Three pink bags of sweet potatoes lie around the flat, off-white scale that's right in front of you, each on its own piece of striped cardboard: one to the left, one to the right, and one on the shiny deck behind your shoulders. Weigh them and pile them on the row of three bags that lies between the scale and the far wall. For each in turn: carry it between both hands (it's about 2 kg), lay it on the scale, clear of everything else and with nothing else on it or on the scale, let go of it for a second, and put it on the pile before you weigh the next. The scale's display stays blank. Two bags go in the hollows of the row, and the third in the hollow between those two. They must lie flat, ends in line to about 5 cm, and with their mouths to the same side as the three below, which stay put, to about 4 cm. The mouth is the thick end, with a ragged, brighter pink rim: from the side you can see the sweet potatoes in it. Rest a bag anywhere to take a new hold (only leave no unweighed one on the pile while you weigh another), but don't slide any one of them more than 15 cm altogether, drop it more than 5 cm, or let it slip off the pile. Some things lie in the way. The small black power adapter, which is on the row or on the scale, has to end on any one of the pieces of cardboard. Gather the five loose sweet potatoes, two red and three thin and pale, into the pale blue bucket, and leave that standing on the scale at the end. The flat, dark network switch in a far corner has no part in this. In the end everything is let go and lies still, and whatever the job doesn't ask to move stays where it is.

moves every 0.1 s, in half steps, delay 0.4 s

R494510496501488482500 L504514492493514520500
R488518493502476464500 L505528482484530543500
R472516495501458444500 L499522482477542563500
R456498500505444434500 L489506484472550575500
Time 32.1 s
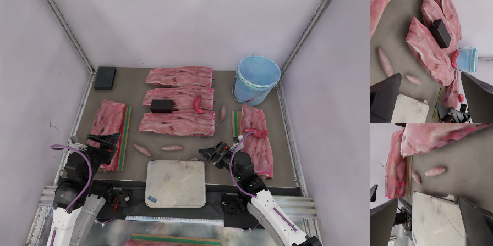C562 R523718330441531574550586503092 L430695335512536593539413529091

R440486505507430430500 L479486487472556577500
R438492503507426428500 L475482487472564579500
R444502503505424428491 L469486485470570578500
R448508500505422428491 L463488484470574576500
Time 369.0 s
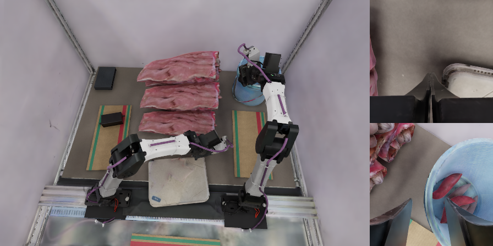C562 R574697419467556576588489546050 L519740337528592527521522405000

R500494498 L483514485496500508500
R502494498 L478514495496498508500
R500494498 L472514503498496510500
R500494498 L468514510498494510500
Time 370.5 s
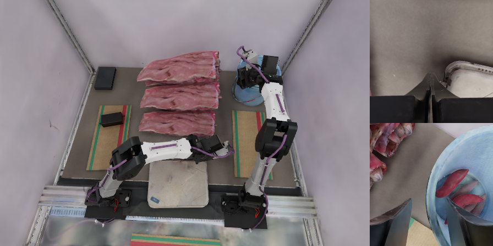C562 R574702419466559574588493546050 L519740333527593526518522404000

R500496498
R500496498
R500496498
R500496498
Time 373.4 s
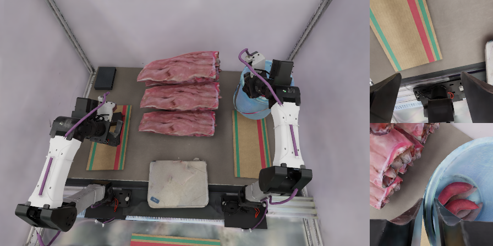C562 R562670378466558574587490548016 L422695337510591540597501474091

R449436402528490497490 L503492516504506500500
R444444409526488499490 L503492516
R440450415526486501490 L503492514
R428462425524480505490 L503494512
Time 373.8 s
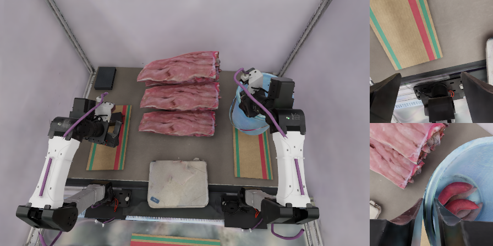C562 R555666357463558573585490551016 L422695336511591539596500472091

R421466432524474507490 L502496508
R403472441523468511490 L500498506
R389474445521462515490 L500498506
R373476446519460519490 L500498506
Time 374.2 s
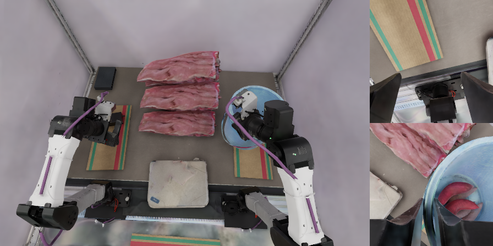C562 R544662334454555570579489560017 L422695337512591539596501470091

R363472447517462523490 L500498504
R353470447517466525490
R343462443516468531490
R335462438514472533490
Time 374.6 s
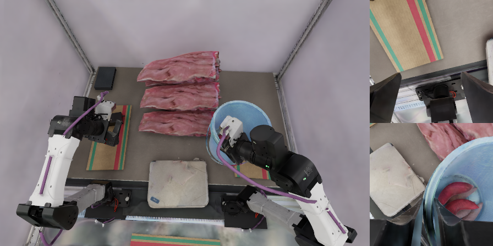C562 R531665314436555554559490580017 L422694338512591540595501470091

R328464426512472533490
R334476418512470531490
R341486410510468532490
R371494440510478532490
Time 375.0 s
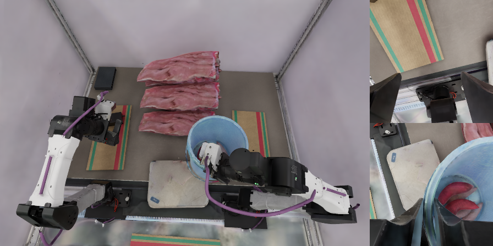C562 R513670295423557528529492595017 L422694338512591541595501470091

R400494469508488534490
R426496496508498532490
R440500505507500530490
R452500504505500526490
